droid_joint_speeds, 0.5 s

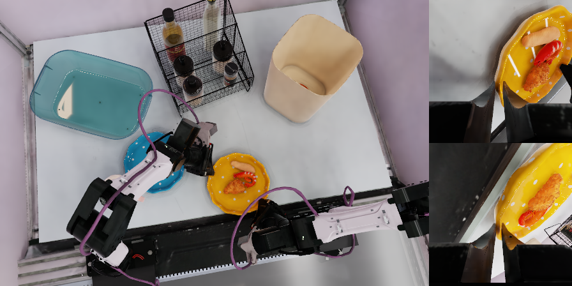R joints 94 61 19 -27 26 -43, 83 -134 24, 42 36 -84, 63 55 55, 7. L joints -41 107 58 -18 27 -18, 210 3 26, -3 -59 -81, -48 -70 53, 10. Camera 25 17 1046, 26 -4 -97, -17 -99 -1

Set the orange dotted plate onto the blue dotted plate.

[-0.05, -0.20, 0.26, -0.49, -0.06, -0.13, 1.00, 0.01, -0.17, 0.17, -0.41, 0.00, -0.02, 1.00]
